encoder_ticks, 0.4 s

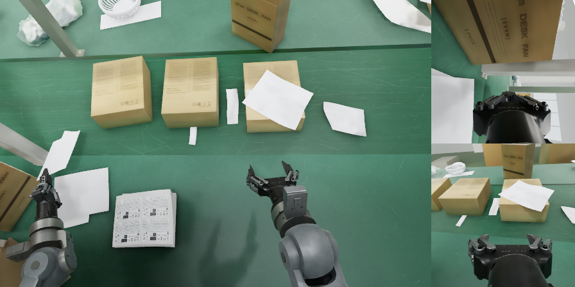R joints -99 57 38 129 40 -41 7, 412 -265 112, 78 17 -60, 15 -98 -9, 86. L joints 109 -79 -31 -119 -102 -32 -2, 392 368 104, 87 42 -25, 25 6 97, 1. Camera 152 -200 872, 39 9 -92, 3 -100 -9
916,2696,2475,3519,2502,1582,2124,86,3290,1145,1699,691,886,1686,2028,1

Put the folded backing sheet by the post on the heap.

1237,2652,2043,3446,2642,1577,2532,67,3555,1191,1638,654,739,1834,2242,0
